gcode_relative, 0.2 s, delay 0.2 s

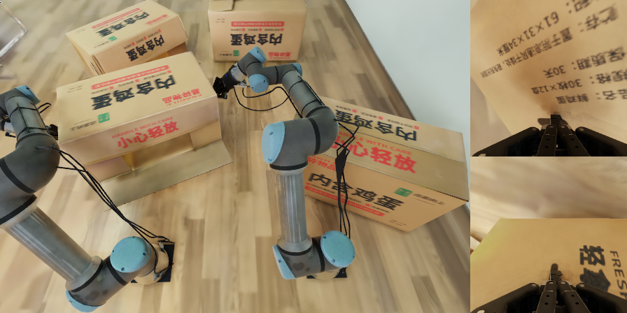R 718 98 255, -4 73 -69, -95 -24 -20, 0. L 475 691 265, 7 -82 -57, -22 -57 79, 0. Camera -182 -19 1060, 56 1 -83, -2 -100 -2

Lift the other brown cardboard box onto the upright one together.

T1 G91 G1 X10.9 Y-17.9 Z22.8 A1.8 B1.5 C-1.8 S0.0
T2 G91 G1 X2.3 Y-22.5 Z23.2 A-0.2 B0.5 C1.6 S0.1
